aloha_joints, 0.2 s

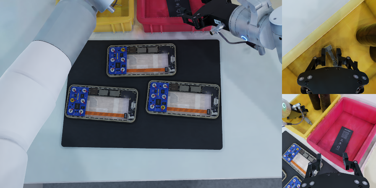R joints 53 33 -56 -89 67 45 -7, 579 -37 148, 58 54 -61, 63 -77 -9, 46. L joints -71 4 75 -26 -125 5 61, 679 230 25, 44 32 -83, 77 -62 17, 22. Camera 154 -1 861, 32 9 -94, 4 -100 -8
[-1.242, 0.073, 1.314, -0.447, -2.184, 0.089, 1.060, 0.31, 0.922, 0.583, -0.984, -1.548, 1.172, 0.777, -0.118, 0.66]

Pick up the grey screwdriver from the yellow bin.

[-1.235, 0.081, 1.316, -0.466, -2.183, 0.086, 1.058, 0.00, 0.844, 0.838, -1.017, -1.714, 1.058, 0.532, 0.208, 0.65]
